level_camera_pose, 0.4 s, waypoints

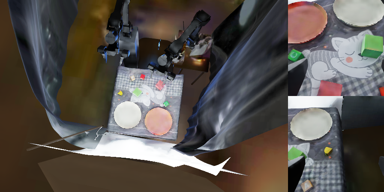R -188 1158 431, -13 66 -74, -98 1 19, 85. L 91 1258 346, -36 67 -65, -87 1 49, 85. Camera 1439, 0 98 19, 100 0 0
R453790358487566426402501519085 L523814337464567435413501549085

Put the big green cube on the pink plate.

L494839331455568443422501562085
